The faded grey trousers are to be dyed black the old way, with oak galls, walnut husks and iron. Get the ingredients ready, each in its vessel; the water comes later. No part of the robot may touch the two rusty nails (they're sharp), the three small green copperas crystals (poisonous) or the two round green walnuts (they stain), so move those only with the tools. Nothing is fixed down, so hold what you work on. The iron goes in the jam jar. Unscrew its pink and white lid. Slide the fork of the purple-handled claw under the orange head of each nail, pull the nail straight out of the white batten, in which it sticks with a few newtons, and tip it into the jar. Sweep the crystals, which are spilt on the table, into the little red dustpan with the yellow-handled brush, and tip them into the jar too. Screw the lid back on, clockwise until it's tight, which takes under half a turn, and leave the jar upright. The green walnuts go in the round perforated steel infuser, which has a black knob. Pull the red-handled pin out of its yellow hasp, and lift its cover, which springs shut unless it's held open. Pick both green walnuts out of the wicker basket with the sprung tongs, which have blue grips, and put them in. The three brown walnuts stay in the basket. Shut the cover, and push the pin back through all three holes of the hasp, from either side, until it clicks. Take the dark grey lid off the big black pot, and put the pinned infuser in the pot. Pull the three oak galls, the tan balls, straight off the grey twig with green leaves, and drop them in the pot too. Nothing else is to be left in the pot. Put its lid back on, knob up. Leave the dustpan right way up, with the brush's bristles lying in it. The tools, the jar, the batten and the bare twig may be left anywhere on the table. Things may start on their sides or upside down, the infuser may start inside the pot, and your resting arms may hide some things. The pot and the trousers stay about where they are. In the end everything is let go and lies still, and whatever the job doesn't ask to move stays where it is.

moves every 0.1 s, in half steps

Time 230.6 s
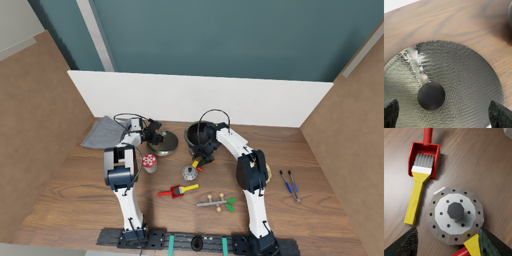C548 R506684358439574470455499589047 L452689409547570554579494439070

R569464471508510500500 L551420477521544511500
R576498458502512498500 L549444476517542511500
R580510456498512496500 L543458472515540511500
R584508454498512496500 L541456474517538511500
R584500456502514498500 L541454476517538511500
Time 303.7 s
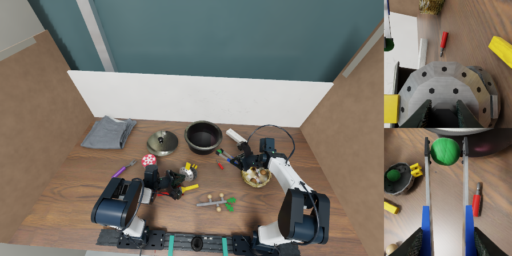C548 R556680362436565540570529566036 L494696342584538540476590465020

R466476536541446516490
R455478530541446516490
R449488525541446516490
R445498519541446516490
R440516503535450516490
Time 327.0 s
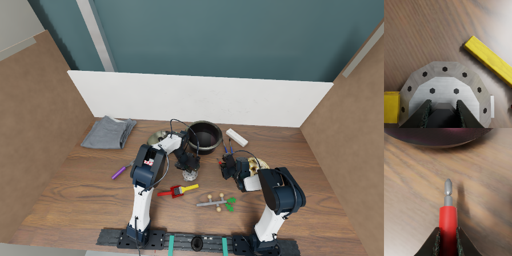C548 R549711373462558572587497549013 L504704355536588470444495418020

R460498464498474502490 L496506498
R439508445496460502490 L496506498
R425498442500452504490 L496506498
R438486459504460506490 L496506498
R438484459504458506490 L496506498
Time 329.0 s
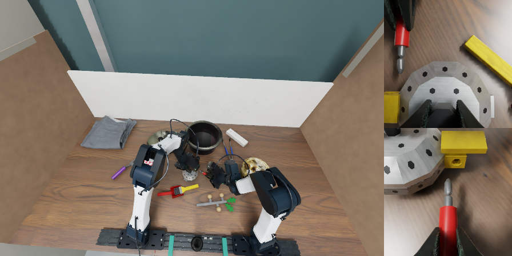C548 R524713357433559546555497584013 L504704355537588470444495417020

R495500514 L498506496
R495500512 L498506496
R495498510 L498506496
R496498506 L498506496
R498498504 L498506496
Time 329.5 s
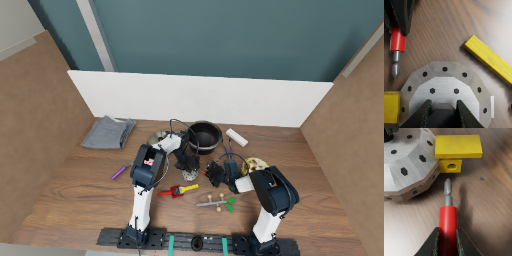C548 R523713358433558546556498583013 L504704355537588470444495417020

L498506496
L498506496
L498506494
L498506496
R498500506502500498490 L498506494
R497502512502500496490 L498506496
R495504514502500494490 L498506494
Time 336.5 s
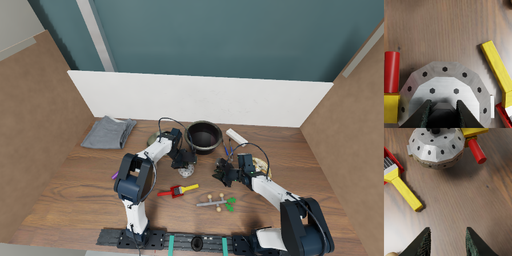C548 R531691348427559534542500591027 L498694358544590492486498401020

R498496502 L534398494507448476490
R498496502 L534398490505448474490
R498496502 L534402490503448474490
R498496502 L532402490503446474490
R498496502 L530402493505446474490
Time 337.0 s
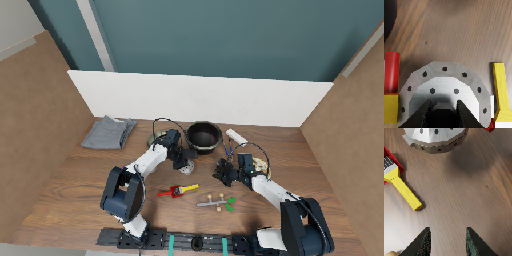C548 R531691348427560534542499591027 L497686359546588512521502402020

L528400493507446474490
L528400495507448474490
L526400495509448474490
L524402495509448474490
L524394497511446471490
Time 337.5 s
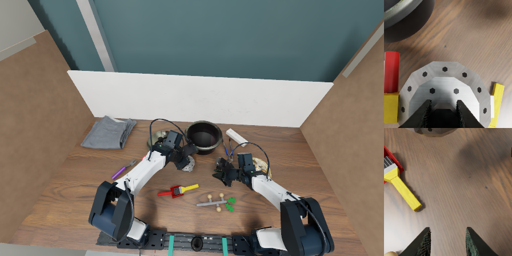C548 R531690348427560534541498591027 L497677359543586529553503415020

L524388501515446471490
L524382501516446469490
L522380501516448469490
L520392501515462471490
L520388503517462471490
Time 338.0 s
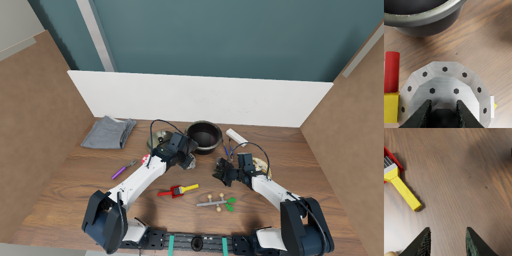C548 R531690348427560534541498591027 L497671359535584542576501435020

L520380503519460473490
L524378503523468473490
L524392503521480473490
L524412501519492475490
L528422499515500477490
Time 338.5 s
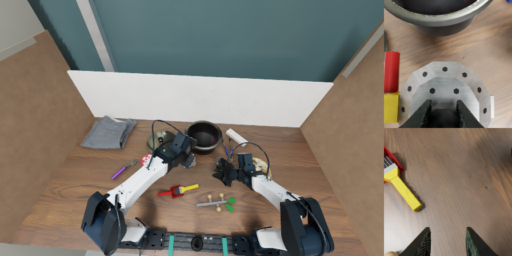C548 R531690348427560534541498591027 L496668359529583548585500448020

L530430496513504479490
L532434494513506479490
L534440494511506479490
L534442492511506479490
L534442492511506479490
L534442492511506481490
L534442492511506481490
L534442492511506481490
L526444497511506481490
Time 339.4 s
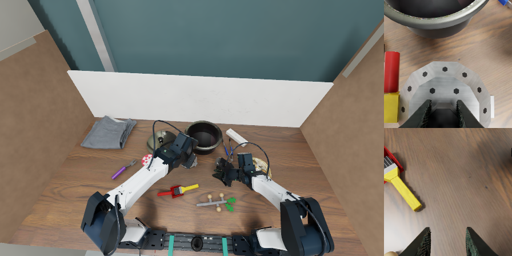C548 R531690348427560534541498591027 L498667358531582548585499447020

L518448499509504486490
L512458501507502490490
L508474502506502494490
L504492500
hold
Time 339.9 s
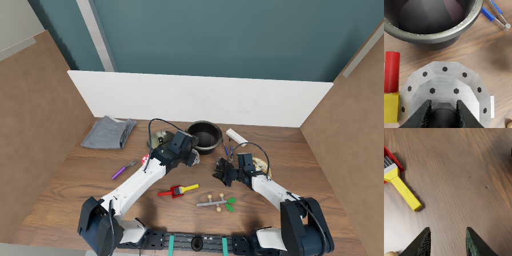C548 R531690348427560534541498591027 L500661358537578551584496446020

hold
hold
hold
hold
hold
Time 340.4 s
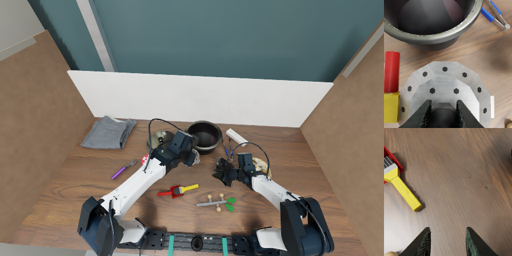C548 R531690348427560534541498591027 L500661358537578551584496446020

hold
hold
hold
L505508528498500500490
L513516555496502500490
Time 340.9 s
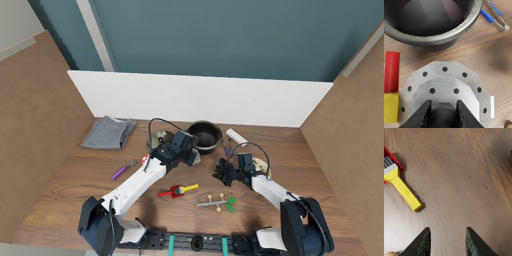C548 R531690348427560534541498591027 L502661360538577551584495445020

L518522573494504502490
L516526581494502504490
L514522585494500504490
L514514569
L512512570
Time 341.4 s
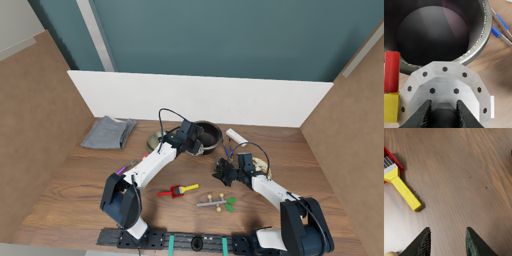C548 R531690348427560534541498591027 L507663375537579549583495445020

L514512573
L509514568
L508520570494500504490
L510522574494500504490
L510520570
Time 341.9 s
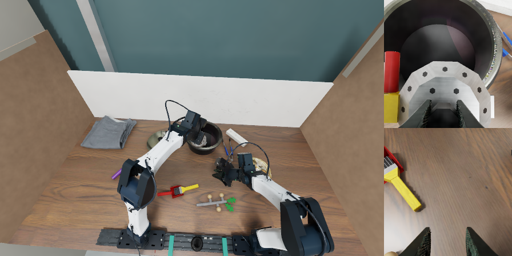C548 R531690348427560534541498591027 L511664389537578550583495445020

L508522570
L508522570494500502490
L507522568
L503524558494500502490
L500524548494500504490
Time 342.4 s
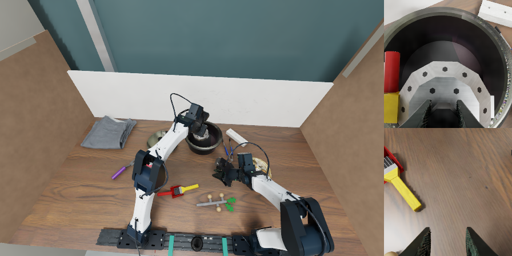C548 R531690348427560534541498591027 L515665402537579549583495445020

L500522544
L498520538
L494522532
L491524526
L491528522494498502490
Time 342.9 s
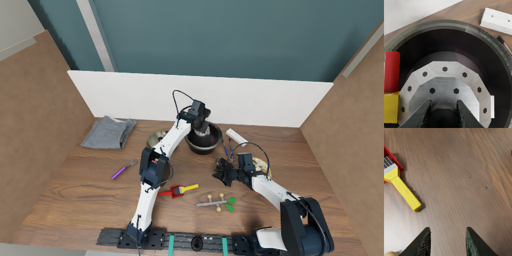C548 R531690348427560534541498591027 L518665408537579549583496445020

L491532518494496502490
L493526510498496500490
L494520502502496498490
L492520498
L483522487494496502490
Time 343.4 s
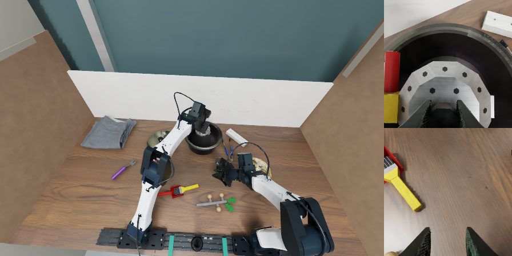C548 R531690348427560534541498591027 L519669410538578551583496445020

L484502491
L484494493
L484492495
L484492495
L488490495
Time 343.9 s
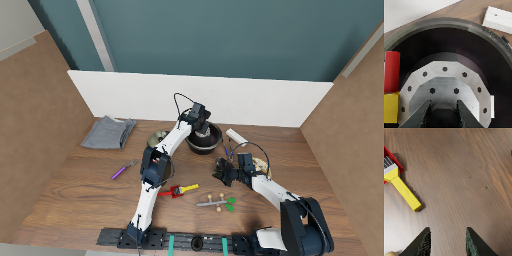C548 R531690348427560534541498591027 L518670409537578550583495445020

L490490497
L492494498
L494500498
L496506500
L496506502
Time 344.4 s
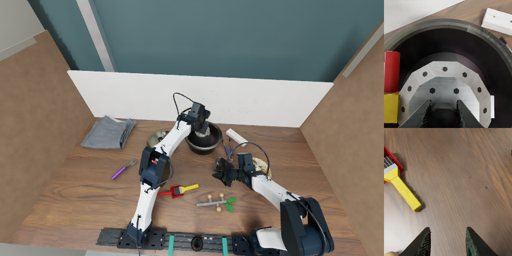C548 R531690348427560534541498591027 L518668408538578550584495445020

L496504502
L496504502
L498504502
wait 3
L512524497496502504490
L524546495494502508490
L526568497491502510490
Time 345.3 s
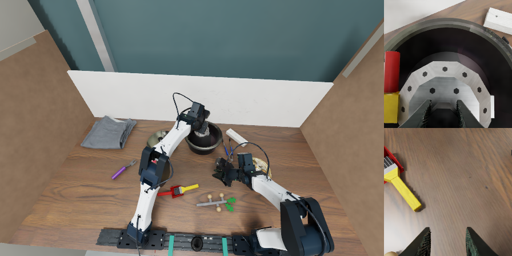C548 R531690348427560534541498591027 L517668409537578551584496446020

L524588501487502513490
L524606505481502513490
L521606511479502513490
L519592517485500511490
L519576519488500509490
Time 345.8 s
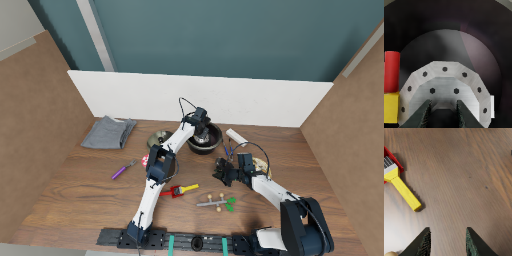C548 R531690348427560534541498591027 L518685409530586541584496447020

L519572515490500508490
L517576511488502507490
L514584503488502507490
L512586497488502507490
L510574496490502504490
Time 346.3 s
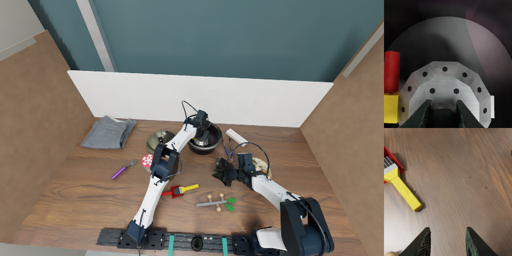C548 R531690348427560534541498591027 L519694411528589536585495447020

L510568496492502504490
L508574492492502504490
L507582488490502504490
L505582486488502505490
L505572488490502504490
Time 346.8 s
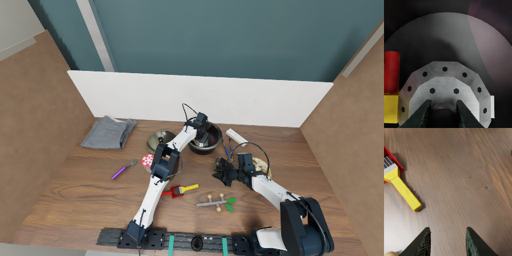C548 R531690348427560534541498591028 L519698411528589537585495447020

L510550496494502502490
L512536499496502502490
L514534499
L512536499
L512534499
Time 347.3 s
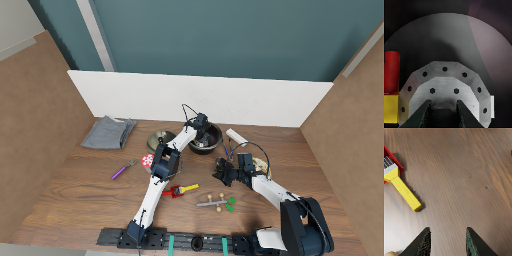C548 R531690348427560534541498591028 L519699411528588537585496447020

L512534499
L512534499
L512534499
L512530497
L510516499
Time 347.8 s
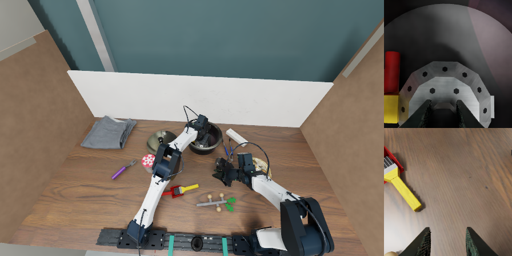C548 R531690348427560534541498591028 L520703411527589535585495447020

L508502500
L504504500
hold
hold
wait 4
L502502498500500500523
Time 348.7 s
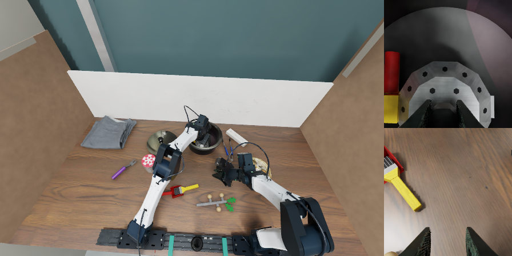C548 R531690348427560534541498591028 L520703412528589536584496447024

L502502498500500500523
L500504496498500500514
L494510494
L494510496
L494508496
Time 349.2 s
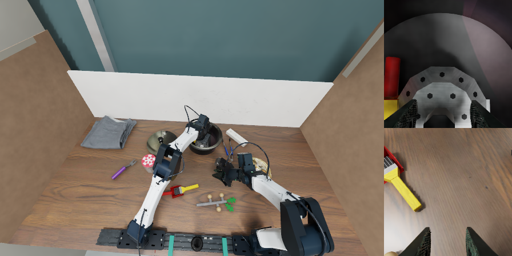C548 R531690348427560534541498591028 L521702412528589537584496446041

L494458498502500498500
L496408500508500494500
L498362502517500487500
L496326500525502481500
L498352498521502483500
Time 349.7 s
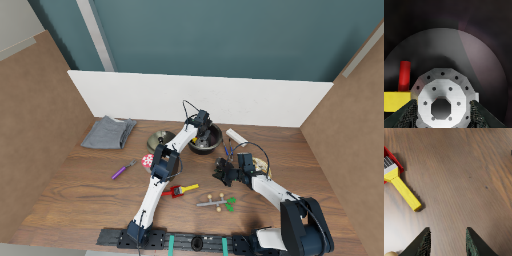C548 R531690348427560534541498591028 L521687411531586541584496446041

L493376486519502485500
L487408479515502487500
L480414469513502489500
L476404465515502489500
L482416459513510489500
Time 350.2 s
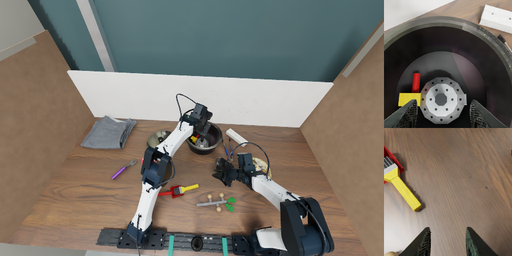C548 R531690348427560534541498591028 L520668407538577551583496444041

L487442449510516494500
L490474430504524496500
L492496416502530498500
L493498404502534498500
L496490430502528498500
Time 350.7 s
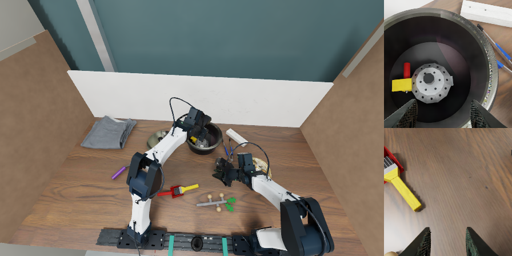C548 R531690348427560534541498591028 L518665394546576547576495435041

L496486430504528496500
L494494420504530496500
L489500402502532498500
L492492424504526498500
L494490424506528496505
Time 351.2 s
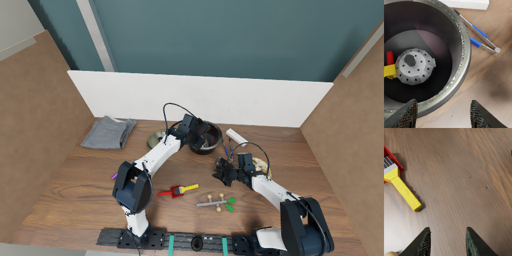C548 R531690348427560534541498591028 L516664381553574541566494425043

L494496416504530496505
L491502400502534498500
L496496422504528498500
L498498420504528498500
L495506410502530498500
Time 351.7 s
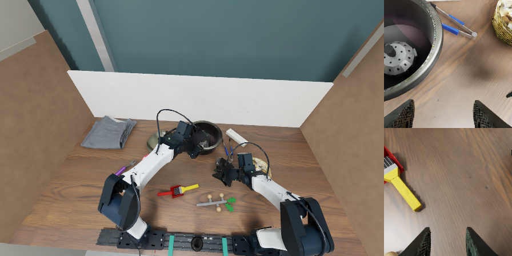C548 R531690348427560534541498591028 L514664367559573534555495416046

L491510398500532498500
L494504416500528498500
L494504414502530498500
L493508408502530498500
L491510394500534498500
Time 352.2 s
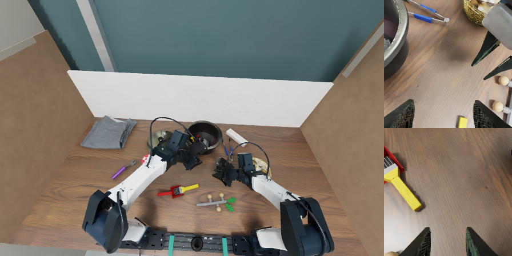C548 R531690348427560534541498591028 L511664351563573525542495409046

L496506418500528496500
L492522424500524498500
L488544423498522502500
L484552417496522504500
L488558424500522500500
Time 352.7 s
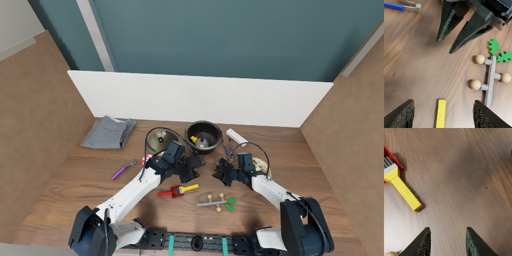C548 R531690348427560534541498591028 L509670337565574517531495405046

L492568430500522498500
L493578432500522498500
L495560446498518498500
L495558448498518498500
L497564448500518496500
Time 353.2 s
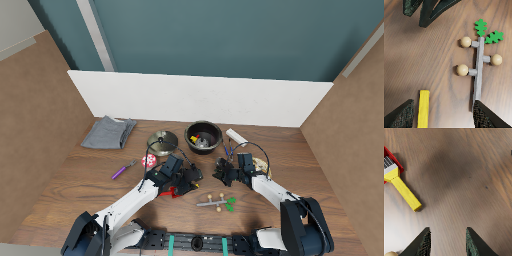C548 R531690348427560534541498591028 L508682329567573512523496403046

L495576442498518498500
L493564448498516500500
L494554454498516498500
L496546460500514496500
L496546460498514498500
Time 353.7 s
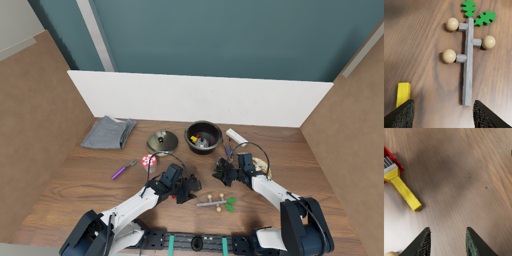C548 R531690348427560534541498591028 L507693322568573509517496402046

L496540462498512498500
L496534466498512498500
L494532468496510500500
L496530470496510500500
L496530470498510498500
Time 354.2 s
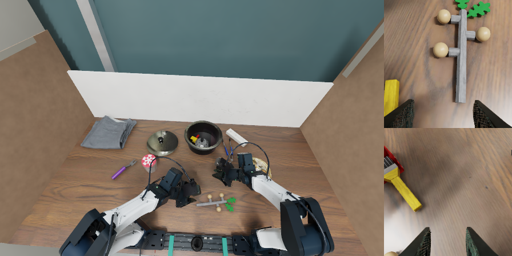C548 R531690348427560534541498591028 L507697320568573508514497401046

L496532470496510500500
L494534468494510500500
L495526472496510500500
L495522474496508500500
L497516478496508500500
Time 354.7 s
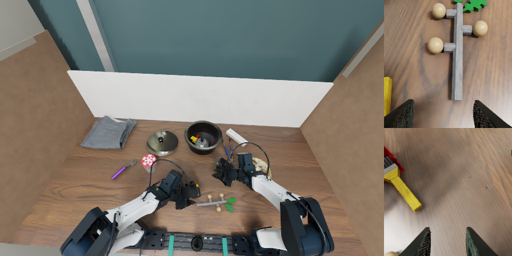C548 R531690348427560534541498591028 L507700318568573506513497401046

L497516478496508500500
L497514478496508500500
L497514480496508498500
L497512484496506498500
L498508490
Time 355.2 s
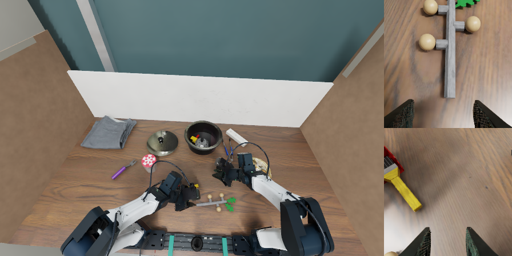C548 R531690348427560534541498591028 L507701316569573503510495401046

L498502494
hold
hold
hold
hold
L508526504500496504500
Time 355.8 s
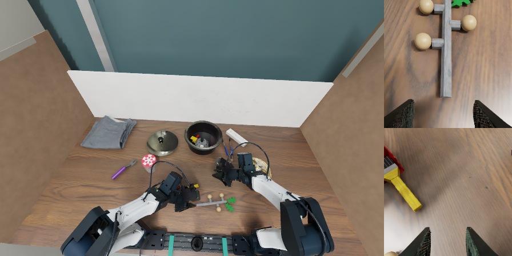C548 R531690348427560534541498591028 L507702316569572503508495400046

L518554507498494506500
L510554501493492510500
L506558498491492512500
L516546503498494506500
L512542503496496506500
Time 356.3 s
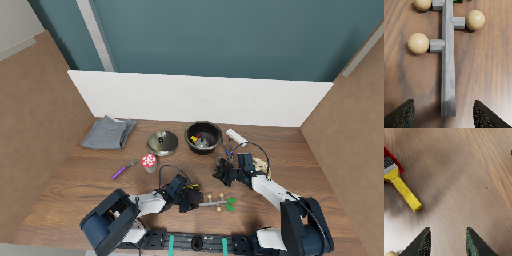C548 R531690348427560534541498591028 L512710316569572502507495400046

L506542500494494508500
L508536504498494506500
L506530502498494506500
L502530500496494508500
L504526504498494506500
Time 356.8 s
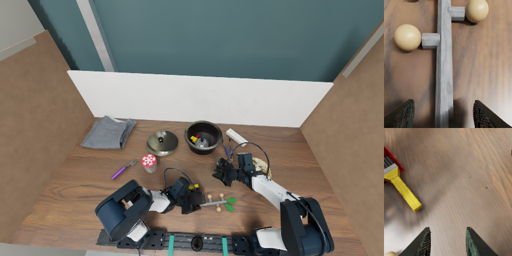C548 R531690348427560534541498591028 L514716316568573501507494400046

L506524506498494506500
L504522506498494506500
L506506504502498502500
L508496502504500500500
L506496502
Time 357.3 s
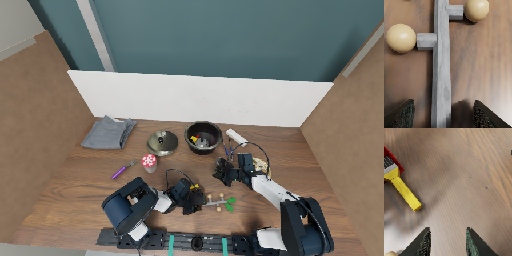C548 R531690348427560534541498591028 L515717315569573500506494400046

L504498504
L502498506
L502498506
L502498506
L502498506
L500498506
L500498506
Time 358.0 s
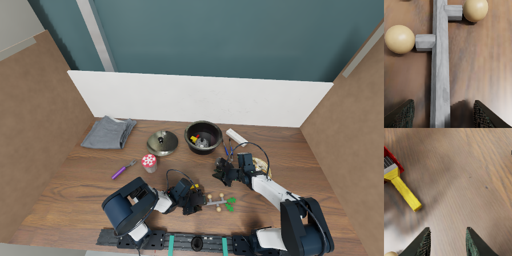C548 R531690348427560534541498591028 L516717315568573500506495400046

L502498506
L502496504
L502496504
L502496502
hold
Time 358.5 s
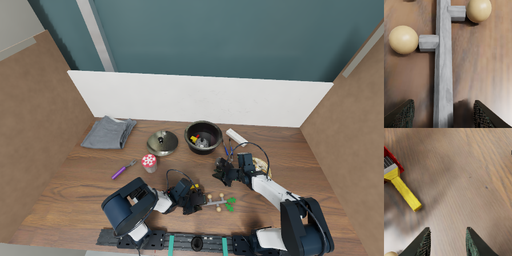C548 R531690348427560534541499591028 L516717316568573502507496400046

hold
L502500502500502500460
L500500502500502500460
L502500502500502500484
L502498502498500498494
